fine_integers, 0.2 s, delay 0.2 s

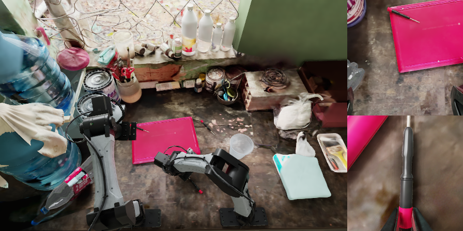R 220 13 14, 30 -26 -92, -69 -72 -3, 13. L 273 271 310, 43 -1 -90, -2 -100 0, 98. Camera -115 49 984, 57 2 -82, -1 -100 -3
22042,1300,1436,27414,-11168,5766,1345,27303,27139,30998,30610,-267,6878,9820

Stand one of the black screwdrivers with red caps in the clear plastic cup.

21308,429,4614,27236,-10988,5561,0,27301,27136,31010,30608,-268,6884,9820
